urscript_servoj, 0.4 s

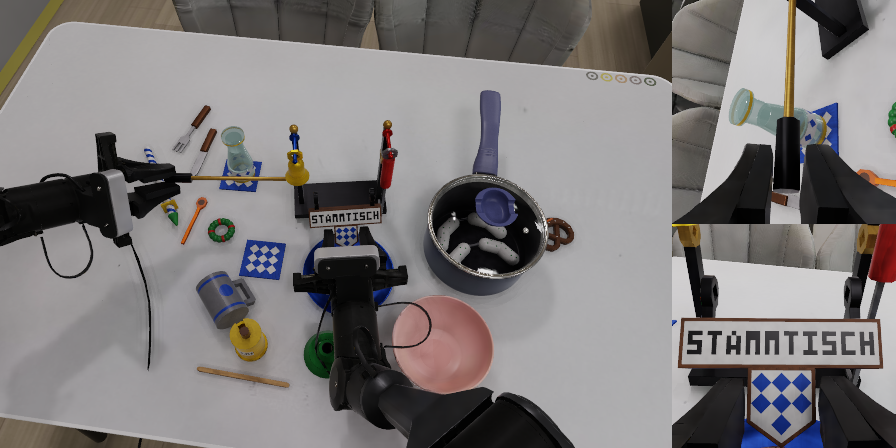R joints 45 131 -63 40 -58 -18, 456 -3 59, 96 20 -19, 21 -98 2, 34. L joints 19 118 -69 91 -56 9, 482 258 116, 63 -66 -41, -60 -7 -80, 13. Camera 116 -37 698, 49 7 -87, 14 -99 0
servoj([0.7928, 2.2885, -1.1015, 0.6964, -1.0206, -0.3217]) # right
rq_move(148) # right
servoj([0.3383, 2.0533, -1.2049, 1.5897, -0.9816, 0.1548]) # left
rq_move(215) # left

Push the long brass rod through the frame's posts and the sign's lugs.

rq_move(255) # right
servoj([0.3368, 2.0549, -1.2221, 1.5512, -0.9788, 0.1434]) # left
rq_move(255) # left
